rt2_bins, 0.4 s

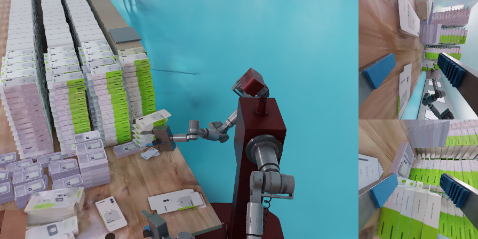R 546 -225 117, 89 -33 -31, 29 -10 95, 74. L 486 334 100, 56 -78 -28, 16 -23 96, 73. Base. Head 0 54. Camera 308 1360 1339, 3 -83 -56, -100 -3 0

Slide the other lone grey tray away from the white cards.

0 128 128 128 128 128 128 0 128 128 128 128 128 128 1 141 137 124 128 128
